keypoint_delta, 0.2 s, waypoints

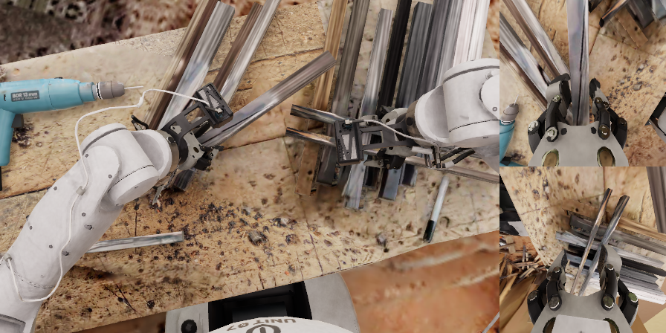R 213 755 156, -34 94 -3, -9 0 100, 59. L -76 804 177, 46 83 33, 58 0 -81, 33. Camera 930, 0 99 15, 100 0 0

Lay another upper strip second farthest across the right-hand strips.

R467496493502501496498500504 L525497497495498495542498446
